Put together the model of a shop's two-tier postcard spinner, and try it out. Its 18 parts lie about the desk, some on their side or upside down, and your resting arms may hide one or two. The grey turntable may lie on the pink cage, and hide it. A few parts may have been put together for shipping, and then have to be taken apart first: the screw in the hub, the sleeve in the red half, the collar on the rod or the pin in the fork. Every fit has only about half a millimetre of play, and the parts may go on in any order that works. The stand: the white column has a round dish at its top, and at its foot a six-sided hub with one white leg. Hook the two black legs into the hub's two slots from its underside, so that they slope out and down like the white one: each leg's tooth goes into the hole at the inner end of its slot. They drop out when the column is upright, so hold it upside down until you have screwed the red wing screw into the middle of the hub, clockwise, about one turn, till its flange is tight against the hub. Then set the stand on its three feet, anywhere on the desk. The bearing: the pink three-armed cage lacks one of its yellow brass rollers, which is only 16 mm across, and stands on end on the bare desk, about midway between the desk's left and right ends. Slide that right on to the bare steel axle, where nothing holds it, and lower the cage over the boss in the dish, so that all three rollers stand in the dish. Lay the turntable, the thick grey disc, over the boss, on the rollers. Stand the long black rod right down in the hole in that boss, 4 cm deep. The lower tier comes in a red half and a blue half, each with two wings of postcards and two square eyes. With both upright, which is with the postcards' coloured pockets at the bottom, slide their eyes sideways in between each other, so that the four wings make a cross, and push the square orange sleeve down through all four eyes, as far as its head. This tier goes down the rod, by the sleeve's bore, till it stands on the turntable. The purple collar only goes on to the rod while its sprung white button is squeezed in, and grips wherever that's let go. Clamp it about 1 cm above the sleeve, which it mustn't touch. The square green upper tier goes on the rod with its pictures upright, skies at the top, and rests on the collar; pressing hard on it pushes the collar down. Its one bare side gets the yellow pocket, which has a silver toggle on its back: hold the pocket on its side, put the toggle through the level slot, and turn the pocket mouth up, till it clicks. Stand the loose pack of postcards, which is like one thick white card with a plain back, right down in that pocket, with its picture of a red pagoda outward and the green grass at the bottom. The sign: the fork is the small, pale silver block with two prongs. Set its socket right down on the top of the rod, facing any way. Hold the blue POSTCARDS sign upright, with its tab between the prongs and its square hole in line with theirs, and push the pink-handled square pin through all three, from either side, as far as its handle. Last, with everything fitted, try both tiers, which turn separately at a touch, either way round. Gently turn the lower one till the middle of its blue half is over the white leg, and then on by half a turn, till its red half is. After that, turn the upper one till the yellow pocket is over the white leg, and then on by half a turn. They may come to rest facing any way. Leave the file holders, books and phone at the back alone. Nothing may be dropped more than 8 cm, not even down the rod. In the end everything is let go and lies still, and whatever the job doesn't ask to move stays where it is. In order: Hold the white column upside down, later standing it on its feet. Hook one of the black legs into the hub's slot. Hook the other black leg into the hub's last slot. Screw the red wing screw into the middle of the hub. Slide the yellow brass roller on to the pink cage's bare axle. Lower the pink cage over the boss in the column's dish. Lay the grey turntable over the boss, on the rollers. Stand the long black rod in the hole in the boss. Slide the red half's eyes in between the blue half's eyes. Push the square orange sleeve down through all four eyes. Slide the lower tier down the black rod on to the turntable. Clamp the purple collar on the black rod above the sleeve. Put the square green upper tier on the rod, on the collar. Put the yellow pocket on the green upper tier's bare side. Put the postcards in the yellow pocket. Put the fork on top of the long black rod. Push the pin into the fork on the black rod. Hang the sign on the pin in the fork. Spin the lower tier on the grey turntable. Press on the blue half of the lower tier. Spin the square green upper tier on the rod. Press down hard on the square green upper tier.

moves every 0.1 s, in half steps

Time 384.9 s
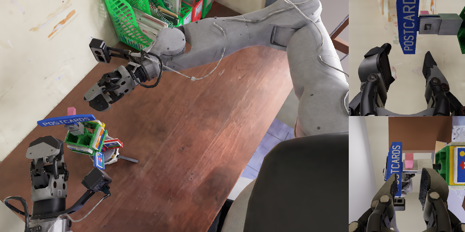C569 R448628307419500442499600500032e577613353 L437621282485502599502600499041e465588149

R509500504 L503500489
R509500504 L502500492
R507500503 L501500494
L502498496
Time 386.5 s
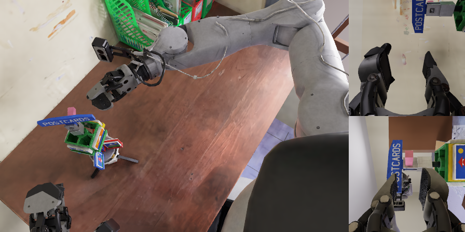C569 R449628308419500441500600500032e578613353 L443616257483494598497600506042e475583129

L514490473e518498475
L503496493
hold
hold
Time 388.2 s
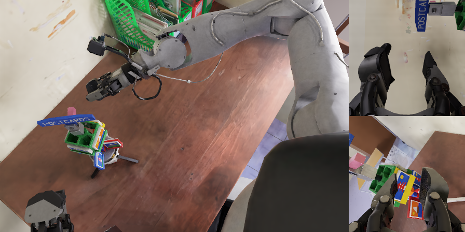C569 R442641318412520457478561576032e573602354 L444615255482493598497600507042e477583126

R492488526543496520500e494472499
R495486522535496516500e497476499
R496486517526496512500e497480499
R496488509515498509500e499488498
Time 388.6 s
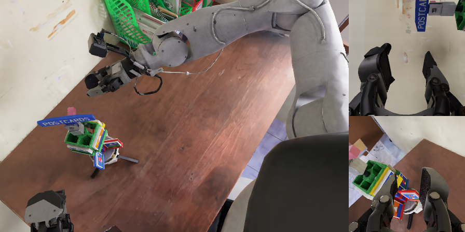C569 R442639321411521459470541586032e572598354 L444615255482493598497600507042e477583126

R498492504508500505500e500494500
R498494501
R498494501
R498496501
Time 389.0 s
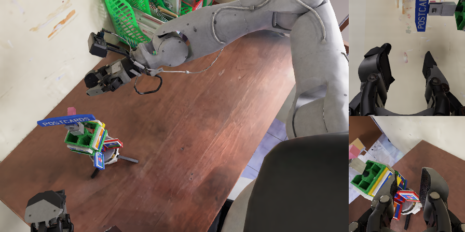C569 R442639321411521460470539587032e572598354 L444615255482493598497600507042e477583126

R498496501
R498496501
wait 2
R499508498e496500500
R500536493503504498500e488498500
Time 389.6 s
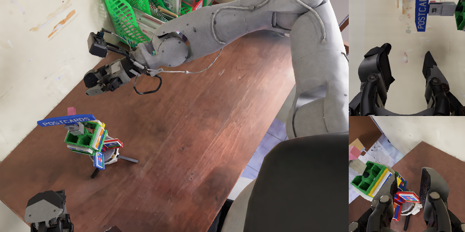C569 R441640321410520461470538588032e571598353 L444615255482493598497600507042e477583126

R505572485511508495500e480498498
R518602472517508497500e473496498
R532614464521506499500e465496496
R548618456523504500500e462496495
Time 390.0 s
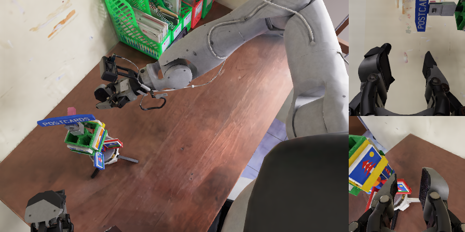C569 R445657318407524471477525594032e566597353 L444615255482493598497600507042e477583126

R561606451525498503500e461496494
R572590449525494506500e460496492
R576570451524492509500e464496491
R573550451520488509500e470498493
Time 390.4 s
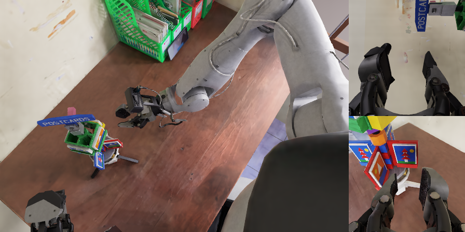C569 R458672309406521472473505596032e559596352 L444615255482493598497600507042e477583126

R561534458514488508500e475498494
R539522476507494503500e483498496
R519512488e492500498
R506506494
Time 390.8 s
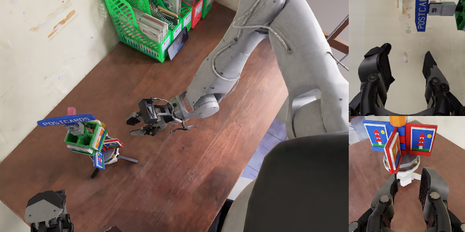C569 R464675305407520469469500595032e556596351 L444615255482493598497600507042e477583126

hold
hold
hold
R493504493500500500475
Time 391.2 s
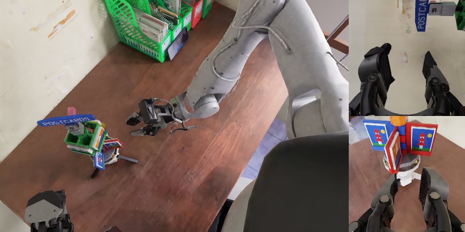C569 R464675304407520469469500595027e555596351 L444615255482493598497600507042e477583126

R483506484500502500475
R478508483502502499485
R476508484
R474508485
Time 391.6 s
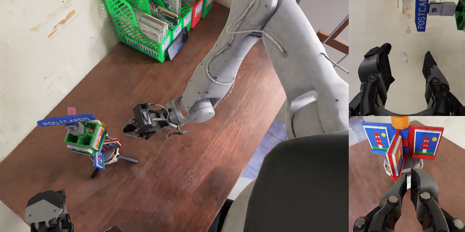C569 R460676301407521471470500595004e551597349 L444615255482493598497600507042e477583126

R473508486
R473508486
R480506491
R494504487
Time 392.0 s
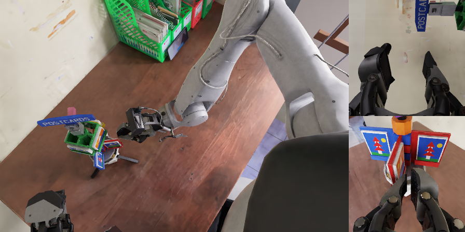C569 R456677299407521471470499595004e547599348 L444615255482493598497600507042e477583126

R501504483
R505502474500504500500
R504502469498508501500
R507502465497508499500
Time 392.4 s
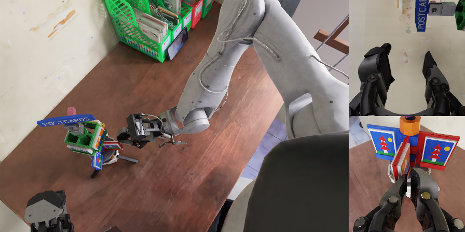C569 R456678295405520475474499597004e545601347 L444615255482493598497600507042e477583126

R507502477
R501500476497504499500
R499500475500508500500
R500500465500508500500
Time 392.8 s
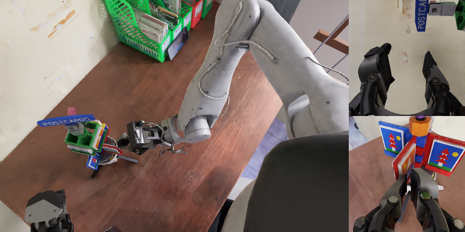C569 R456678291404521480479498598004e543603346 L444615255482493598497600507042e477583126

R501502476
R497502476497504499500
R493502476499508498500
R491500466497508499500
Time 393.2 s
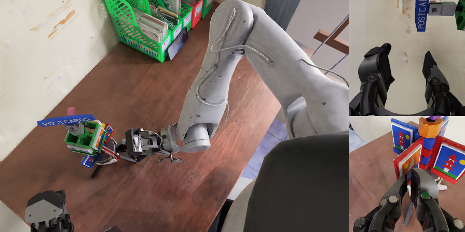C569 R455678286403521485484499599004e540606344 L444615255482493598497600507042e477583126

R494500475
R492500479498506501500
R486500481500510500500
R484502470500508500500
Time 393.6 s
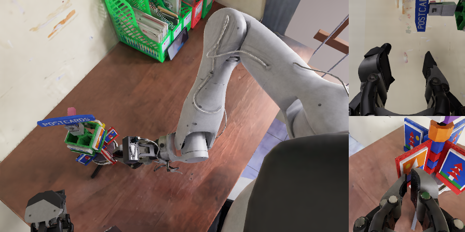C569 R453678282403521490490499599004e537610342 L444615255482493598497600507042e477583126

R490502480
R488502484498504501500
R480500486500510500500
R476500480500510500500e467510473
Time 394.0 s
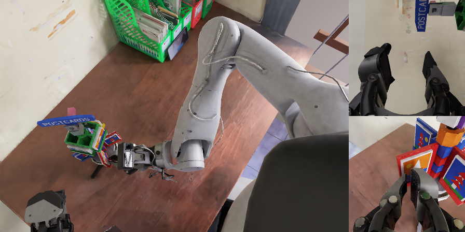C569 R450678279402521496496499600004e533614339 L444615255482493598497600507042e477583126

R485500483e473500479
R482498485500504500500
R474498492500508500500
R471498487498510501500
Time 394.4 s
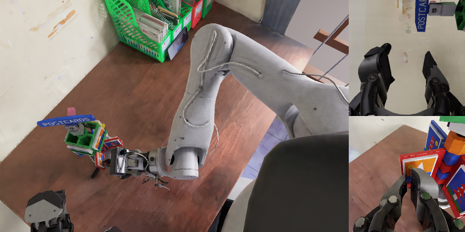C569 R446678277402521501500499600004e529615335 L444615255482493598497600507042e477583126

R483502492
R482502494500506500500e474492476
R476500499500508500500e469488472
R469494491501506502500
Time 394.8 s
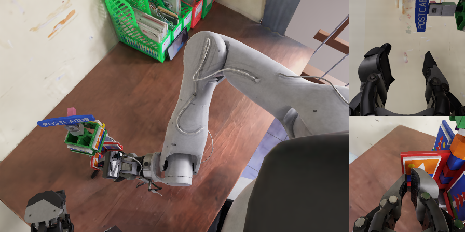C569 R442678276402521506506500600004e525615331 L444615255482493598497600507042e477583126

R478494495
R501496497
R516498499e490486492
R521500499e488482491
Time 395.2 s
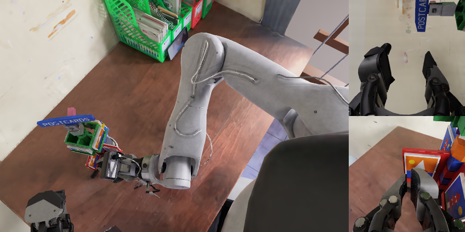C569 R442678276403521508508500600004e523615330 L444615255482493598497600507042e477583126

R516494495
R514494496
R513496499
R511498503e494490494
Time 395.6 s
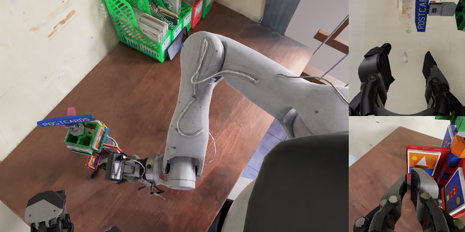C569 R445677275402521507507500600004e523613330 L444615255482493598497600507042e477583126

R511500503e490488492
R510496496
R508496498
R509498499
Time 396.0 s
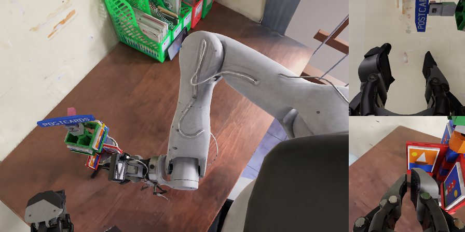C569 R447676275402521507507500600004e522612329 L444615255482493598497600507042e477583126

R508498502
R508500502e494490494
R508500502e490490492
R508496498
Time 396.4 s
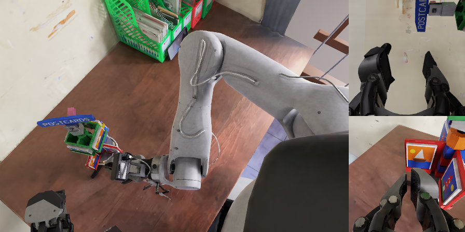C569 R448676275402521507507500600004e521611329 L444615255482493598497600507042e477583126

R509496499
R509498499
R508498502
R508498502
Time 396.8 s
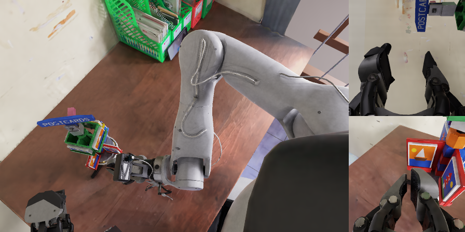C569 R450675274402521507507500600004e522611329 L444615255482493598497600507042e477583126

R506500501e495496496
Re494496494
hold
hold
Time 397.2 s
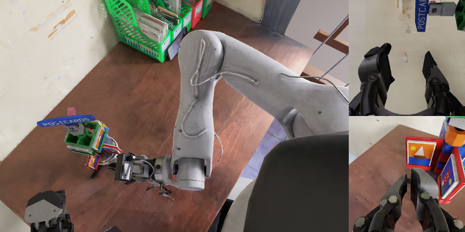C569 R451676275402521507507500600004e522610329 L444615255482493598497600507042e477583126

hold
R521524504500498493500e505506504
R581588509498492473500e516514514
R662660515493488446500e530524526
R736692517488486427500e543532535
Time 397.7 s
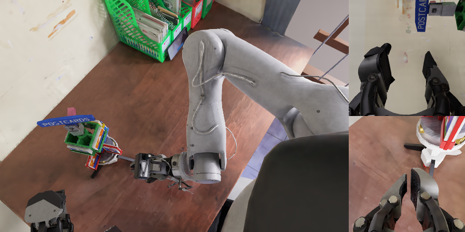C569 R472696276410544499500503600004e525613332 L444615255482493598497600507042e477583126

R768670512485488422500e546532537
R752624505485492429500e543526532
R676568500488496453500e530516522
R578526501495498480500e515508509
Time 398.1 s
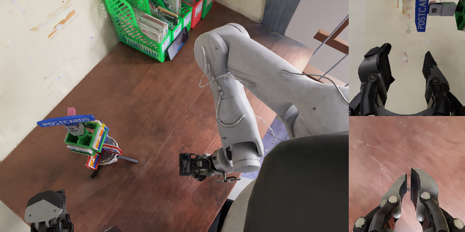C569 R512718276434574489497512599004e532617337 L444615255482493598497600507042e477583126

R520506502
hold
hold
hold
R430464520503504524500e509486511
